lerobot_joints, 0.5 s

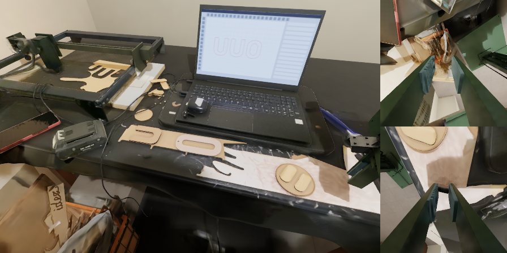R joints 44 42 -17 -125 124 88 13, 319 -346 47, -1 1 -100, 85 -52 -1, 17. L joints -30 43 -28 -121 -137 117 -57, 338 376 126, 1 0 -100, -57 -82 -1, 27. Torso joints 411. Base. Head -3 44. Camera 141 -5 377, 71 -2 -70, -3 -100 -1
{"right_j1.pos": 44.3, "right_j2.pos": 41.8, "right_j3.pos": -16.7, "right_j4.pos": -124.6, "right_j5.pos": 123.7, "right_j6.pos": 88.4, "right_j7.pos": 12.8, "right_grip.pos": 20, "left_j1.pos": -29.6, "left_j2.pos": 43.0, "left_j3.pos": -27.8, "left_j4.pos": -121.0, "left_j5.pos": -137.3, "left_j6.pos": 116.8, "left_j7.pos": -56.6, "left_grip.pos": 32, "t1.pos": 410.5, "forward.pos": 0.0, "left.pos": 0.0, "turn_left.pos": 0.0, "pan.pos": -2.9, "tilt.pos": 44.0}

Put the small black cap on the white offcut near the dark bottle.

{"right_j1.pos": 43.4, "right_j2.pos": 36.4, "right_j3.pos": -19.2, "right_j4.pos": -127.6, "right_j5.pos": 119.9, "right_j6.pos": 88.3, "right_j7.pos": 10.4, "right_grip.pos": 11, "left_j1.pos": -29.6, "left_j2.pos": 43.0, "left_j3.pos": -27.8, "left_j4.pos": -121.0, "left_j5.pos": -137.3, "left_j6.pos": 116.8, "left_j7.pos": -56.6, "left_grip.pos": 30, "t1.pos": 410.5, "forward.pos": 0.0, "left.pos": 0.0, "turn_left.pos": -0.1, "pan.pos": -3.0, "tilt.pos": 44.0}
